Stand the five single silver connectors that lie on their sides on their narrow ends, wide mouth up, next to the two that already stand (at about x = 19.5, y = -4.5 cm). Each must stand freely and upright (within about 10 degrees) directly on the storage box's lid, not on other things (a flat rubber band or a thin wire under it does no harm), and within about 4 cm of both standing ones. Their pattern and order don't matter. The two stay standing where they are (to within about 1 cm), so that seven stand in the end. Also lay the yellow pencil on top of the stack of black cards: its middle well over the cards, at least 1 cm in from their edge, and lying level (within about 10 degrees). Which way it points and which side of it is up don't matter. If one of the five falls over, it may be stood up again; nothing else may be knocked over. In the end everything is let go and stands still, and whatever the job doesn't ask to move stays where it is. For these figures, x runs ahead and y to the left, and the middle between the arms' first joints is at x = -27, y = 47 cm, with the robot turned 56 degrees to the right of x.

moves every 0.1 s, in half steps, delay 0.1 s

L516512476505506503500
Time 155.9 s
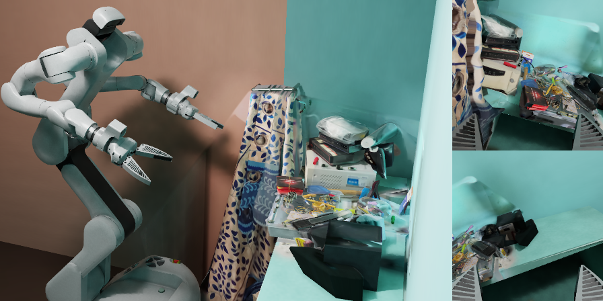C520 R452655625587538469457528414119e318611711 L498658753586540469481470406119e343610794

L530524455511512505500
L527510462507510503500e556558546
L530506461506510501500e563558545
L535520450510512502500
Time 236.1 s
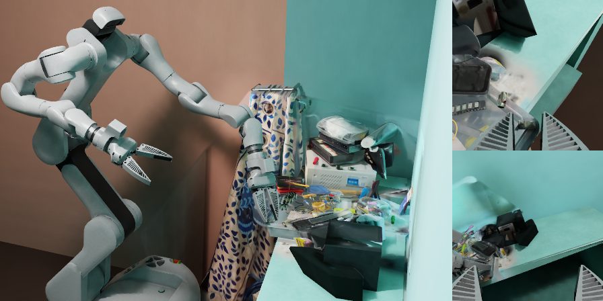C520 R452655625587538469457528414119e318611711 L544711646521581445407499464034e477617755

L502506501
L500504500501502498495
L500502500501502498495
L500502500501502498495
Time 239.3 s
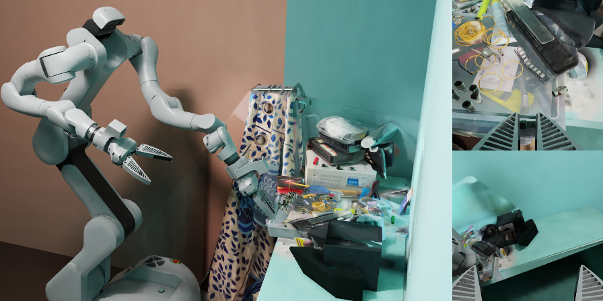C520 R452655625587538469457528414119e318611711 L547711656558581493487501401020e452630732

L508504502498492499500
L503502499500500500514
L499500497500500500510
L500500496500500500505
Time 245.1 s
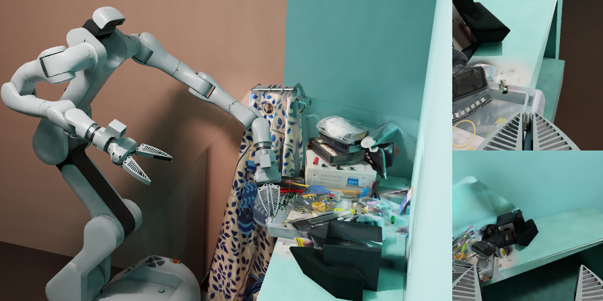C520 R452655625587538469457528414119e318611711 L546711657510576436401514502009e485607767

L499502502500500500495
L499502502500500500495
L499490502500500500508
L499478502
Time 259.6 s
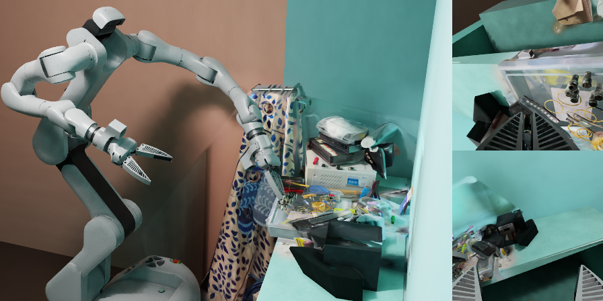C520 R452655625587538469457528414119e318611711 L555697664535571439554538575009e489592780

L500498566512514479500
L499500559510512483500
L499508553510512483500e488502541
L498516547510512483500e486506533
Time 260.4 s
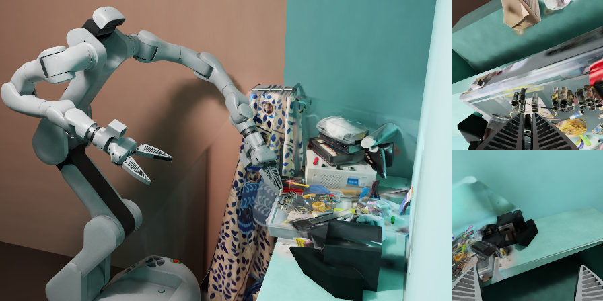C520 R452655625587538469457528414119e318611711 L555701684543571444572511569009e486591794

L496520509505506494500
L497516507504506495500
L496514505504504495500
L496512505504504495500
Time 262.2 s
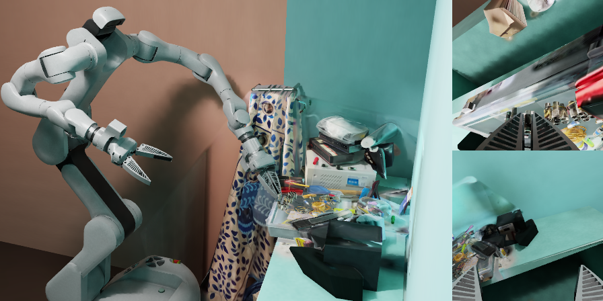C520 R452655625587538469457528414119e318611711 L555707687545571445577500563009e485593793

L504512497
L504514495
L504512495
L504512497
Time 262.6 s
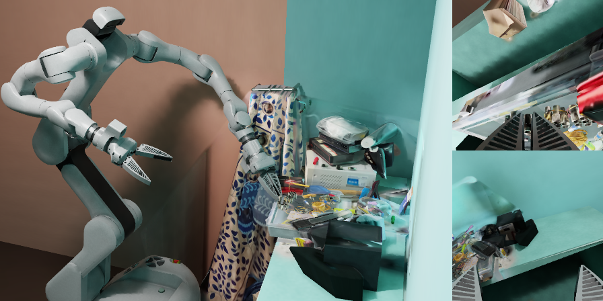C520 R452655625587538469457528414119e318611711 L555709687544571446577500563009e485594792

L501506498
L501506498
L502508496
L501508498
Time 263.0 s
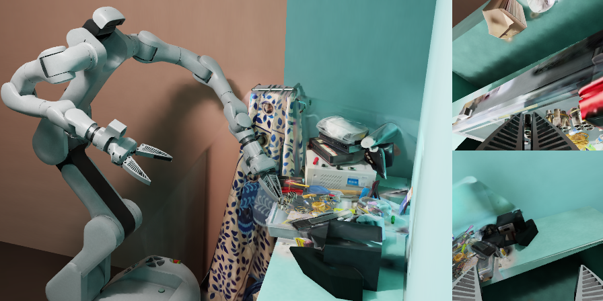C520 R452655625587538469457528414119e318611711 L556711686544571446577500563009e486595791

L501504498
L500502500501500498514
L500500500501500498509
hold
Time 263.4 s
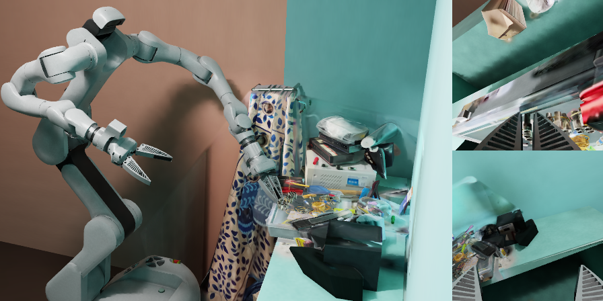C520 R452655625587538469457528414119e318611711 L556711686545571446577500563016e486595791

hold
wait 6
L497494505
L492486512
L488470516
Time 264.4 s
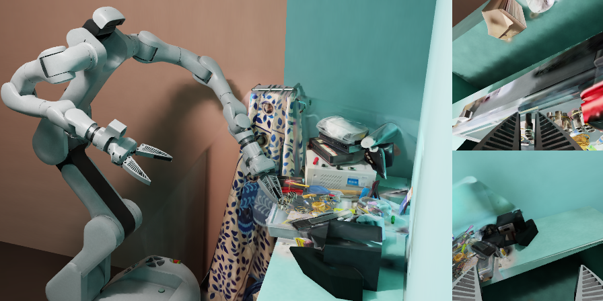C520 R452655625587538469457528414119e318611711 L554710687545571446578499563018e485594793

L485458522
L487448523
L489444524
L490442522
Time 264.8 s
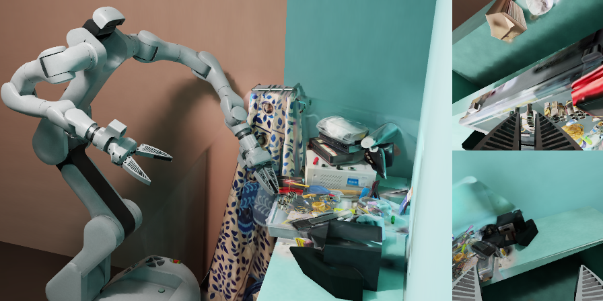C520 R452655625587538469457528414119e318611711 L551701691545571446578499563018e483589799

L490444522
L496464514
L502484505
L502496501
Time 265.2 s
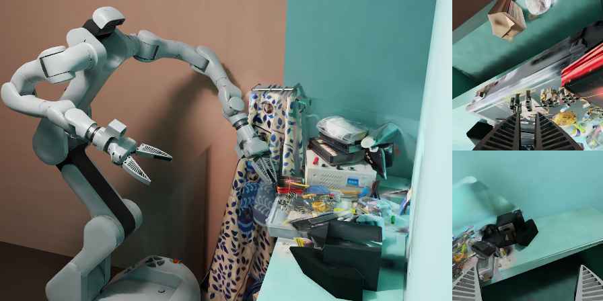C520 R452655625587538469457528414119e318611711 L549695694545571446578499563018e482585804

L501496498
L501496498
L503496499
hold
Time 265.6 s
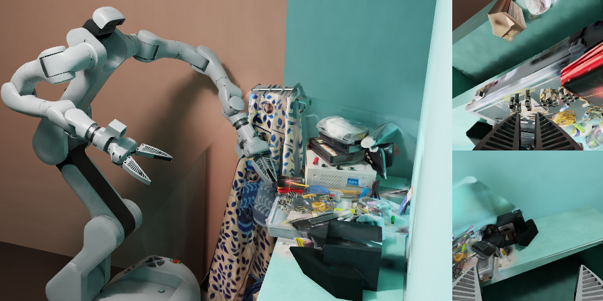C520 R452655625587538469457528414119e318611711 L549695694545571446577499563018e482585804

hold
hold
hold
hold
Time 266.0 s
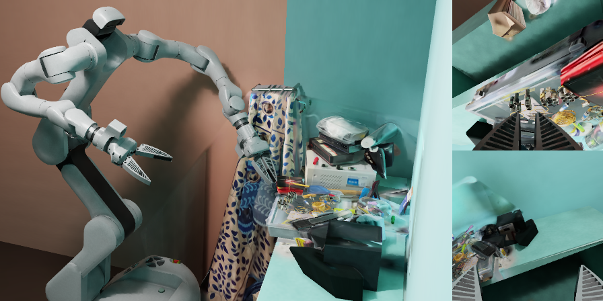C520 R452655625587538469457528414119e318611711 L549694694545571446577499563018e482585804

hold
hold
hold
hold
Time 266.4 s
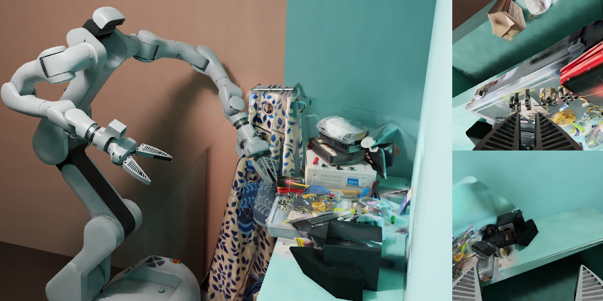C520 R452655625587538469457528414119e318611711 L550694694545571446577499563018e482585804

hold
hold
hold
hold
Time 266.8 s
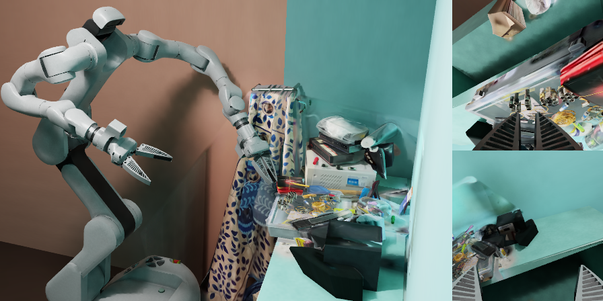C520 R452655625587538469457528414119e318611711 L550694694545571446577499563018e482585804

done
